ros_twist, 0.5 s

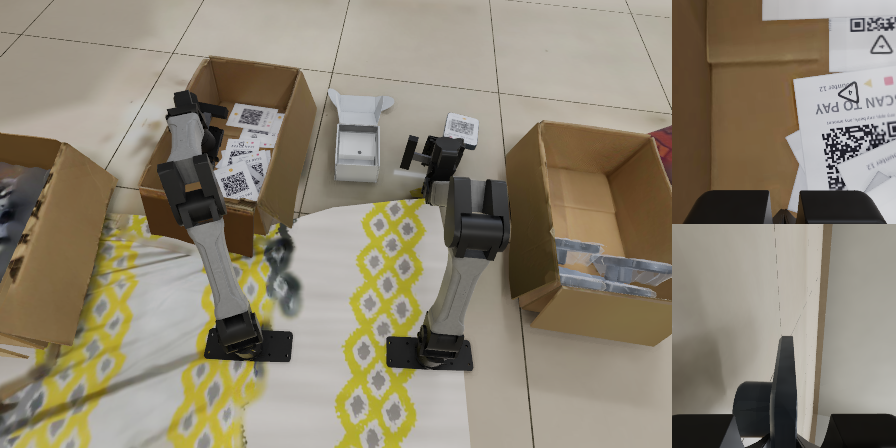R 550 -318 111, 93 -27 -27, 25 -8 96, 17. L 499 396 22, 38 1 -92, -13 -99 -6, 0. Camera -147 22 878, 48 0 -88, 4 -100 2

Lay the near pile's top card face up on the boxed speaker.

right_twist: {linear: {x: -0.013, y: 0.065, z: 0.059}, angular: {x: -0.01, y: -0.02, z: 0.06}}
right_gripper: {position: 0.000}
left_twist: {linear: {x: -0.025, y: 0.004, z: 0.000}, angular: {x: 0.02, y: 0.06, z: 0.01}}
left_gripper: {position: 0.000}
